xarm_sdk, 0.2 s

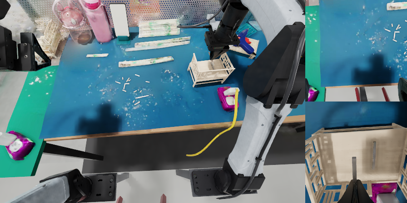R 432 -245 122, -2 1 -100, 6 -100 -1, 2. L 271 278 302, 46 1 -89, 0 -100 -1, 98. Camera 51 4 543, 42 -2 -91, -4 -100 0
right.set_servo_cartesian([432.2, -244.7, 122.1, -179.4, 1.4, 3.5])
right.set_gripper_position(21)
left.set_servo_cartesian([271.2, 277.7, 301.5, -179.2, -27.1, -0.2])
left.set_gripper_position(850)

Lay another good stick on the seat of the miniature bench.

right.set_servo_cartesian([432.4, -255.9, 119.7, -179.4, 1.3, 5.5])
right.set_gripper_position(0)
left.set_servo_cartesian([271.2, 277.7, 301.6, -179.2, -27.1, -0.2])
